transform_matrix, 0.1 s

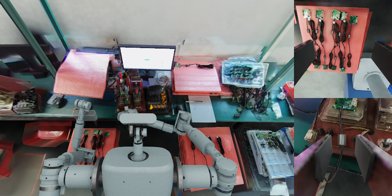R 578 134 129, 68 17 -71, 25 -97 0, 34. L 446 415 150, -1 2 -100, 1 -100 -2, 88. Camera -121 -42 1389, 55 0 -84, 0 -100 0
right matrix: 0.689 0.246 0.682 0.578 0.178 -0.969 0.170 0.134 0.703 0.005 -0.712 0.129; gripper: 0.034
left matrix: 1.000 0.015 -0.011 0.446 0.015 -1.000 0.015 0.415 -0.010 -0.015 -1.000 0.150; gripper: 0.088

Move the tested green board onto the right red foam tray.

right matrix: 0.686 0.256 0.681 0.582 0.184 -0.967 0.178 0.137 0.704 0.003 -0.711 0.126
left matrix: 1.000 0.014 -0.010 0.446 0.014 -1.000 0.017 0.415 -0.009 -0.017 -1.000 0.150
